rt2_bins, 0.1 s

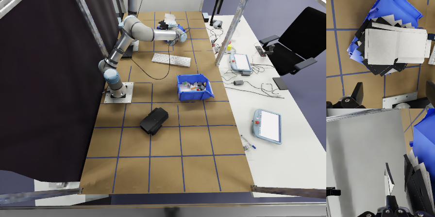R 535 384 227, 10 99 -2, -13 0 -99, 1. L 498 598 420, -9 -27 -96, 4 -96 27, 87. Camera 421 -1131 1018, 0 49 -87, 100 -1 -1

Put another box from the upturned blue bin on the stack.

0 128 128 128 128 128 128 255 128 128 128 128 128 128 2
